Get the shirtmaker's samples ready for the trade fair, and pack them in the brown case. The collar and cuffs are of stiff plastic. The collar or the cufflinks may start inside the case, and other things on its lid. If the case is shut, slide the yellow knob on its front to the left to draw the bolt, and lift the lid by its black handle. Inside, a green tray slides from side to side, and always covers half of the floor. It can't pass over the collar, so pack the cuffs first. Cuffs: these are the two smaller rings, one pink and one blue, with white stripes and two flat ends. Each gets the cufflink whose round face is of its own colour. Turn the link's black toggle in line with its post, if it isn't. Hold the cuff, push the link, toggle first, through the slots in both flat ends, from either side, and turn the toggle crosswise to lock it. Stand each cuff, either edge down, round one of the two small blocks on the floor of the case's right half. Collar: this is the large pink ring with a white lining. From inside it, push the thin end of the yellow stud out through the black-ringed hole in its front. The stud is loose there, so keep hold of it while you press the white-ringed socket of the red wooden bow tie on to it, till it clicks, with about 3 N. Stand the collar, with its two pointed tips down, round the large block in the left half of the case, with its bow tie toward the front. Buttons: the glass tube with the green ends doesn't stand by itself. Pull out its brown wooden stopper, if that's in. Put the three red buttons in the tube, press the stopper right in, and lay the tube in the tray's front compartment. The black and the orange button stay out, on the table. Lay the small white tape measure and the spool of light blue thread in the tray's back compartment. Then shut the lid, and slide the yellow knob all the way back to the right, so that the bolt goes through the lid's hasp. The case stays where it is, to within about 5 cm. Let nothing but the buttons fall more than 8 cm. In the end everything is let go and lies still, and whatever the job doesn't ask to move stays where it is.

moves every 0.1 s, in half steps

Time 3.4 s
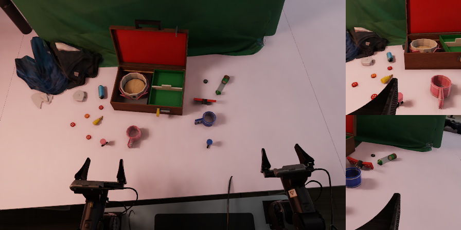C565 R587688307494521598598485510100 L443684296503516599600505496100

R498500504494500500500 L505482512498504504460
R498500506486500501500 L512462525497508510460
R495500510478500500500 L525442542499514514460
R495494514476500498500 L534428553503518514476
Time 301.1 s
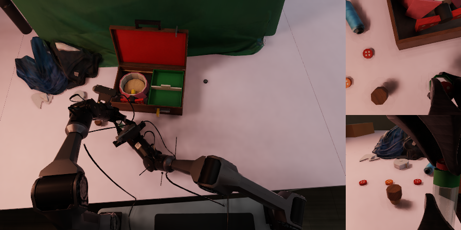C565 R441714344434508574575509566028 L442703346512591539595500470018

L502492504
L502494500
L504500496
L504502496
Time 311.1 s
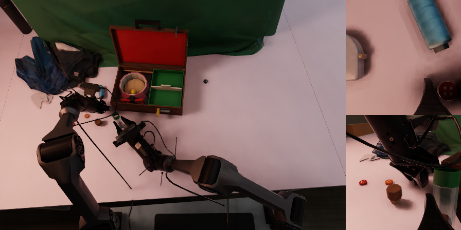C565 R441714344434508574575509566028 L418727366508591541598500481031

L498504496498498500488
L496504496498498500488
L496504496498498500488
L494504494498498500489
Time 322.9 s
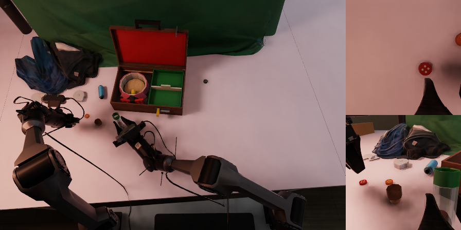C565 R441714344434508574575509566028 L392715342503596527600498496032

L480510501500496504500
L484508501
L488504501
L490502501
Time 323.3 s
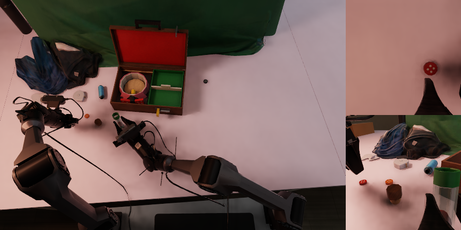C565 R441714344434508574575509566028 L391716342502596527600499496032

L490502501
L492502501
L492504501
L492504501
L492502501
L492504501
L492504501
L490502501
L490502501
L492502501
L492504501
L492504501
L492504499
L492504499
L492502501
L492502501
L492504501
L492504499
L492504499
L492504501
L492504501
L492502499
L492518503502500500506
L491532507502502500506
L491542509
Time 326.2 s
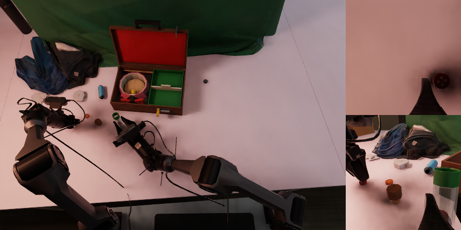C565 R441714344434508574575509566028 L389723345502596528600500495038

L500526502
L500526500
L502528502
L502524500
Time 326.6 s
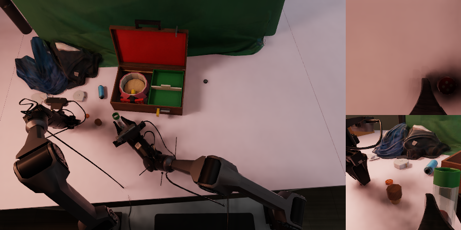C565 R441714344434508574575509566028 L389725345501596528600500495038

L504518500
L504514498
L504512498
L504512498
L504510496
L504510496
L504510498
L504510498
L504510498
L504510498
L504510498
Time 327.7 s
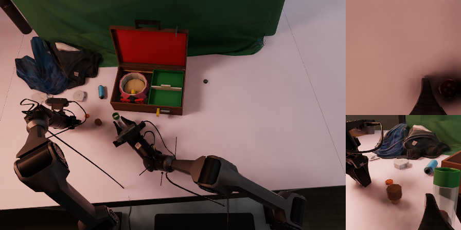C565 R441714344434508574575509566028 L389727345501596528600500495038

L504508496
L502506498
L502504498
L502504498
L502502498
L502504498
L502504498
L502504498
L502504498
L502504498
L502504498
hold
L502502498
hold
L500502498498500500494
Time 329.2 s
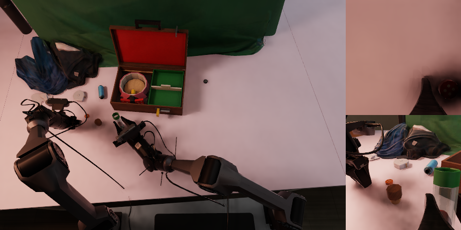C565 R441714344434508574575509566028 L389727345502596529600500495037

L500502498498500500494
L500502498498500500488
L498502496498500500488
L498502496498500500488
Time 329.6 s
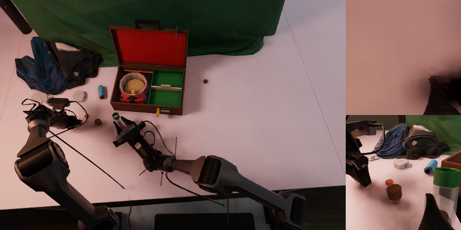C565 R441714344434508574575509566028 L390727346502596529600500495022

L496502496498500500488
L496502496500500500489
L496502496498500500490
L496502496498500500494
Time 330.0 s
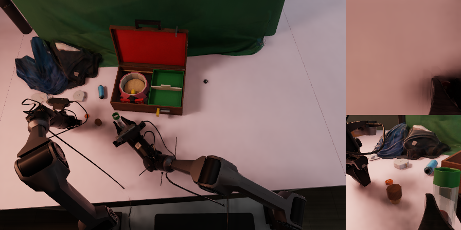C565 R441714344434508574575509566028 L390727346502596529600500495018

L496502496498498500494
L496502496498500500494
L496502496498500500504
L496486496
L498472494
L522442496
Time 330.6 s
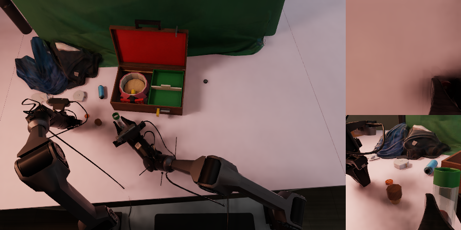C565 R441714344434508574575509566028 L390726345502596527600499495018

L542412499500502500500
L572392503504504500500
L592390505504506500500
L592410501
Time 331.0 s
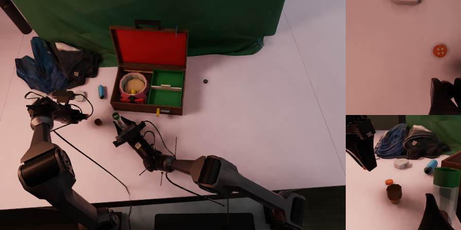C565 R441714344434508574575509566028 L402712346503596529600499491018

L584430498500504500500
L577442496
L551458494
L553462494500502502500
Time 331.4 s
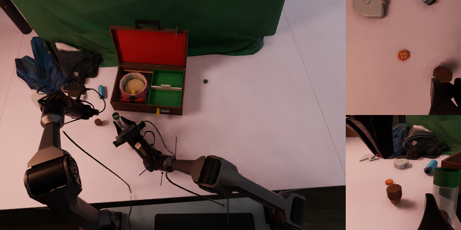C565 R441714344434508574575509566028 L415704347504596528599499489018

L563462495
L576460498500504502500
L556466496
L556472496502502500500
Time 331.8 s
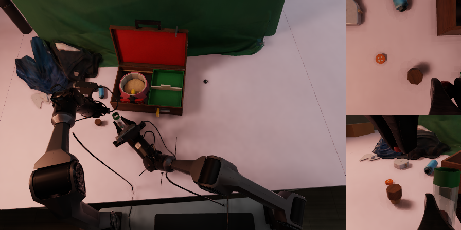C565 R441714344434508574575509566028 L426701347505596528599499486018

L558476496
L560478498502502500500
L554478500
L540486499
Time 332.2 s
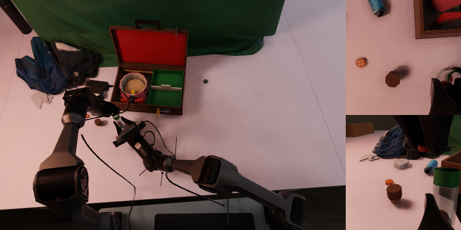C565 R441714344434508574575509566028 L436700347506596528599499484018

L530494498502500502500
L522498498
L516496501
L512494505
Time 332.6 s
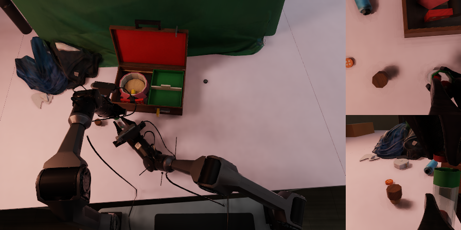C565 R441714344434508574575509566028 L441701346506596526599499484018

L506490506
L500494506
L498500506
L496504504
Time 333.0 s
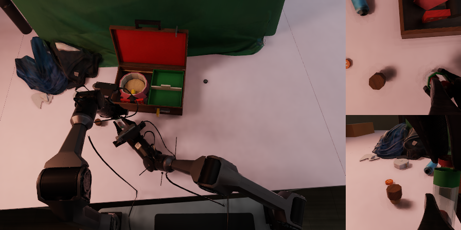C565 R441714344434508574575509566028 L442702346506596527599499484018

L496502506
L496498506
L496494506
L496494504
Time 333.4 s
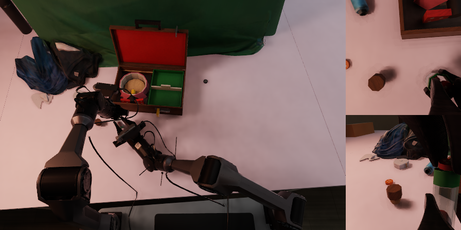C565 R441714344434508574575509566028 L442703346505596527599499484018

L496494504
L496492504
L496492506
L496492506
L496492506
L496492504
L496492504
L496492504
L496492504
L496492506
L496492504
L496492504
L496492504
L496492506
L496492504
L498492504
L498492504
L498492504
L498492504
L498492504
L498494504
L498494504
L500492506
L499490508500500500500
L499490508
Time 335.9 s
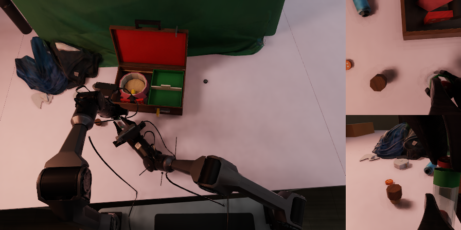C565 R441714344434508574575509566028 L441702347505596529599500484018

L500494504
hold
hold
hold
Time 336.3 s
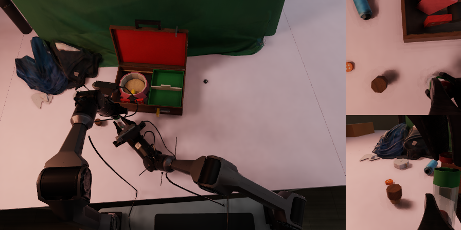C565 R441714344434508574575509566028 L441702347505596529599500484018

L500500498498500500516
L500500498498500500516
L500500500498500500510
hold
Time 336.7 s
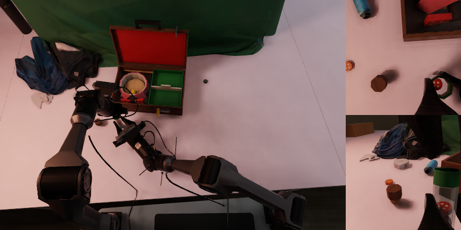C565 R441714344434508574575509566028 L441702347505596528599500484032

hold
hold
hold
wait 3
L498488498
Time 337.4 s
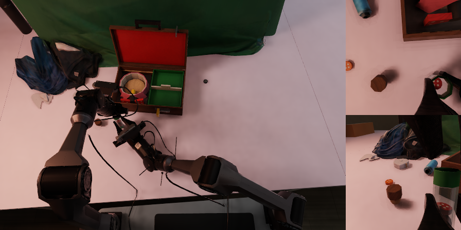C565 R441714344434508574575509566028 L441702347505596527599499484032

L496476498
L473466490512502499500
L447460484522504498500
L429484479530508496500
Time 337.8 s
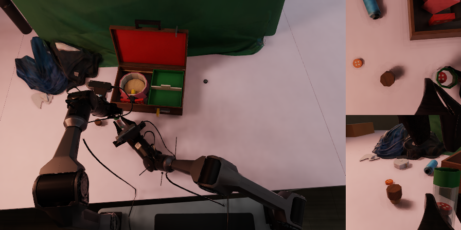C565 R441714344434508574575509566028 L436697345506594533599500483032

L425510478532508494500
L433526481532508494500
L443538486528506496500
L453538491526506498500
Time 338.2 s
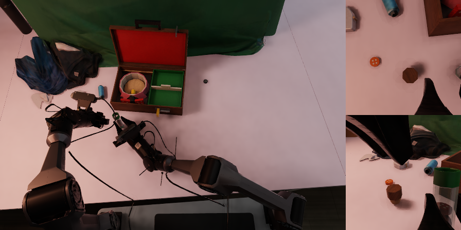C565 R441714344434508574575509566028 L425703342511588546598498479032

L460536493522504500500
L468532494518502499500
L472530494514500499500
L480522495508500501500
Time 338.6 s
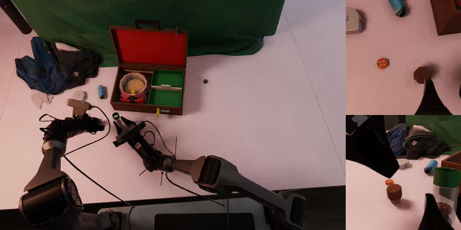C565 R441714344434508574575509566028 L421707341514583554597499477032

L484522495
L486522493504498500500
L488524493
L488522493504498498500
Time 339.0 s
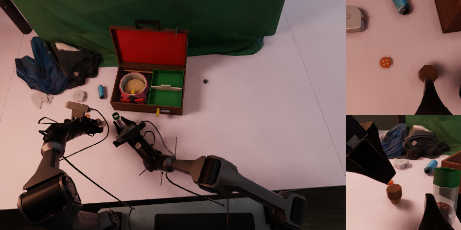C565 R441714344434508574575509566028 L420710341514582556597500476032

L488522493
L489522491504500500500
L491520491
L492514493
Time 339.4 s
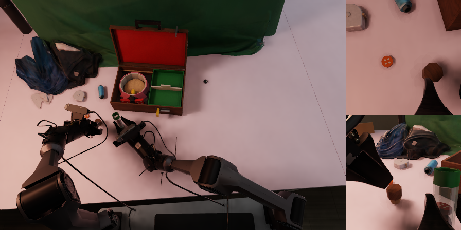C565 R441714344434508574575509566028 L418712340515581557597500475032

L494510494
L496508494
L496508494
L496508494
L496508494
L496508494
L498506494
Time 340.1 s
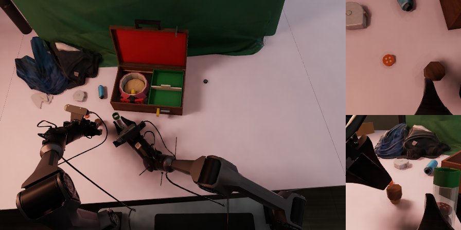C565 R441714344434508574575509566028 L418712340514581557597500476032

L500504496
hold
hold
hold
L502512506500500500513
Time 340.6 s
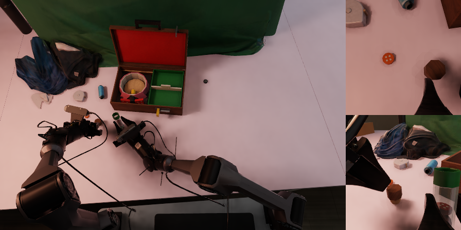C565 R441714344434508574575509566028 L418713340514581557597500476035

L501522514500500500513
L503528518500500500507
L505526520
L507520521
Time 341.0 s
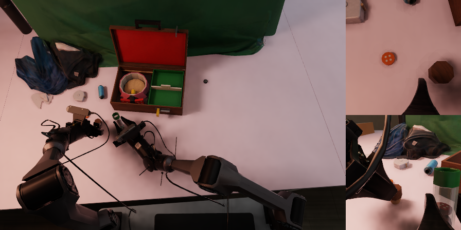C565 R441714344434508574575509566028 L418718342514581557597499477045

L505514518
L505508518
L503506518
L503504520
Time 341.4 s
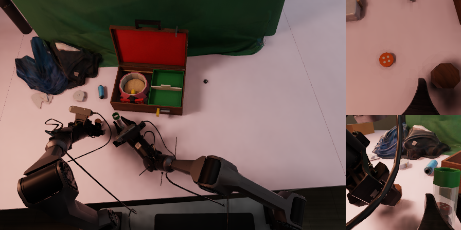C565 R441714344434508574575509566028 L418721343514581556597499478045

L503504520
L503500518
L501496514
L501494512
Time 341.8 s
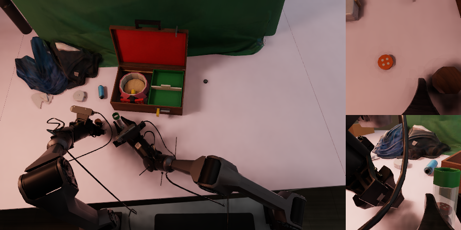C565 R441714344434508574575509566028 L418722344514581556597499478045

L501492512
L501492512
L501492512
L501492510
L501492510
L501492510
L501492510
L501492510
L501492510
L501492510
L501492508
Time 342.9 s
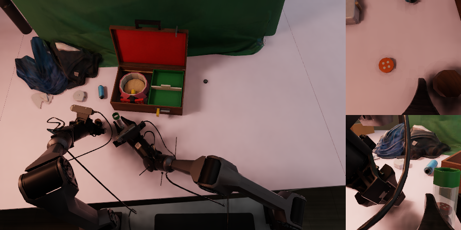C565 R441714344434508574575509566028 L418722345513581557597500477045

L502496506
hold
hold
hold
L500498500502502500460
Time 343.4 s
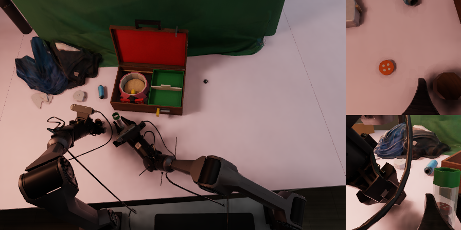C565 R441714344434508574575509566028 L418722345513581557597500477038

L500498500502502500460
L500500500500500500469
L500500498500500498476
L500500498500500498476
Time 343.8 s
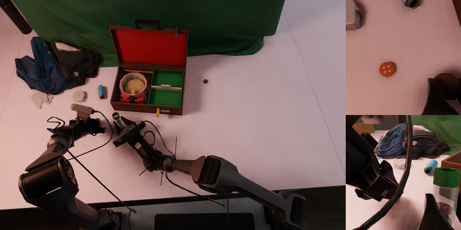C565 R441714344434508574575509566028 L418721346514580558597501476025

L500500498500500498476
hold
hold
L500486498
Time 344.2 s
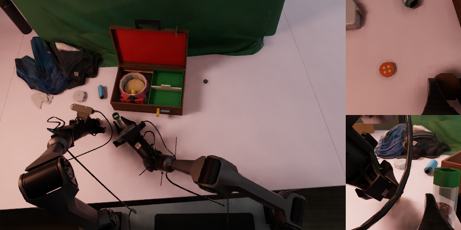C565 R441714344434508574575509566028 L418721346514580558597501476025

L502472498
L512440499496502498490
L524408502494504496490
L542390503486506493490
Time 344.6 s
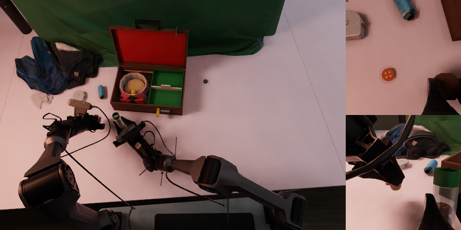C565 R441714344434508574575509566028 L420712347515581557597499475025

L556384502481508491490
L574394501475508488490
L582402502471508488490
L572438497475508490490
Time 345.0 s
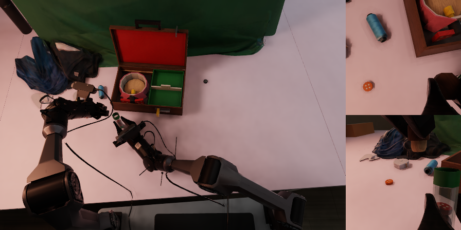C565 R441714344434508574575509566028 L432694349524586545595489470025

L553470494478506492490
L535498493484504495490
L524506496486502497490
L518504497490500497490
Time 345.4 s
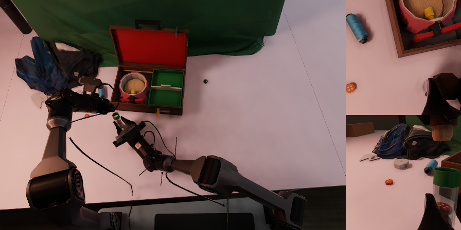C565 R441714344434508574575509566028 L438692349528588538594484469025

L514500499492500497490
L510506497
L506512494
L504516494
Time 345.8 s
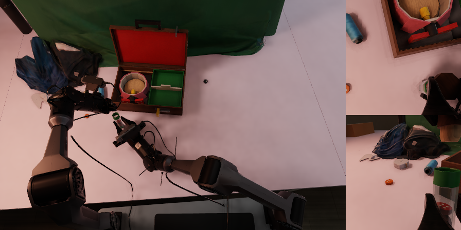C565 R441714344434508574575509566028 L440692349529589536593482469025

L500514494
L500512496
L500508496
L498508498
L500508496
L498508496
L498508498
L498506498
L498506498
L500506498
L500506498
L498506498
L498506498
L498506498
L498506498
L498506498
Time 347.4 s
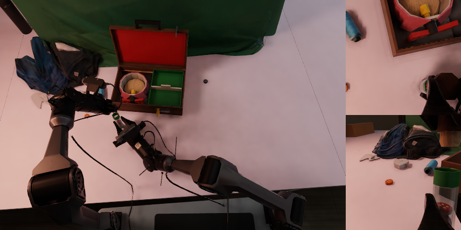C565 R441714344434508574575509566028 L440693349529589535593482469025

L500506498
L500504498
hold
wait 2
L500506498
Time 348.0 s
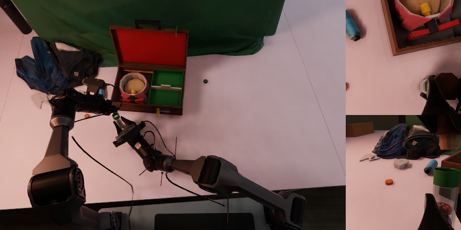C565 R441714344434508574575509566028 L440694348529589535593482469025

L500512496
L500510498
L500512498
L502512498
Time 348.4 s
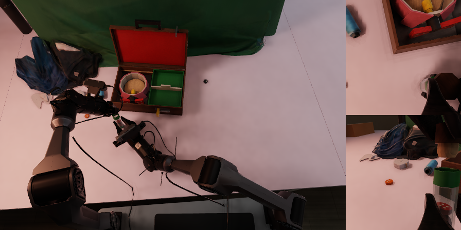C565 R441714344434508574575509566028 L440696348528589535594482470025

L502512498
L504512498
L504512498
L504512498
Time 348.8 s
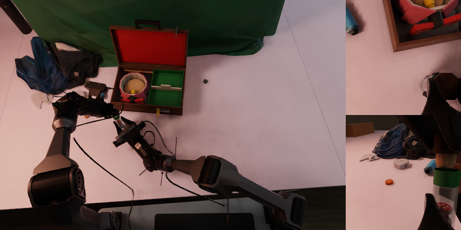C565 R441714344434508574575509566028 L440699347528590535594482470025

L504512498
L504514498502500496490
L504512498
L504512498
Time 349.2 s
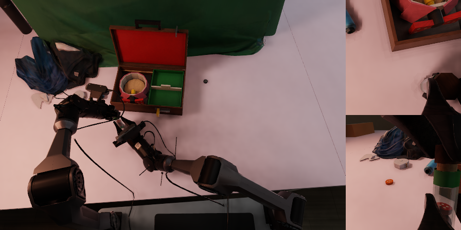C565 R441714344434508574575509566028 L441701347529589535594482470025

L502514498
L500512498
L500516496
R500494502 L502518496
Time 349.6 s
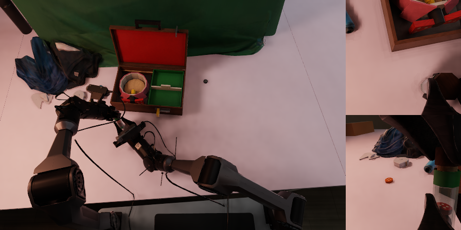C565 R441715344434508574575509566028 L441702347529589536594482470025

R500494502 L502518494
R498494500 L502520494
R498494500 L502520494
R498494500 L502522494
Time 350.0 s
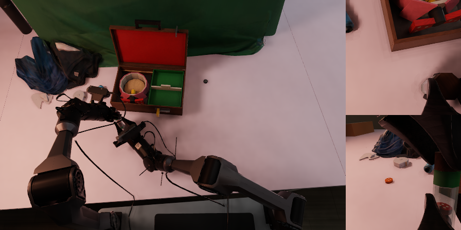C565 R441715344434508574575509566028 L441703346529588537594482470025

R498494500 L502524494
R498494500 L503524492496500498490
R498494500 L501524492
R498494500 L501524492
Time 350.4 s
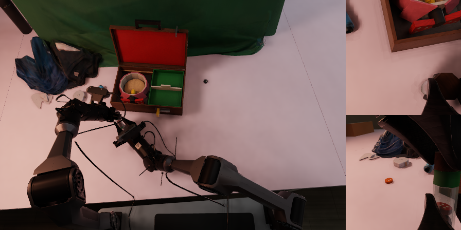C565 R441715344434508574575510566028 L441703346529588538594482470025

R498494500 L500518494
R500496500 L500512496
R500496502 L500508496
R500496502 L500502498
R500496500
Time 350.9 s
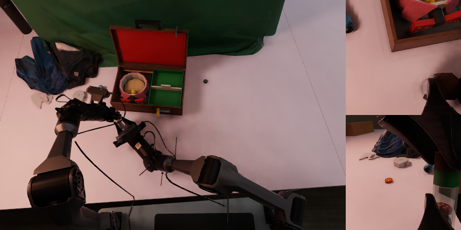C565 R441715344434508574575509566028 L441703346529588538594482470025

R498496500
R498496500 L500504498
R500496500
R498496500
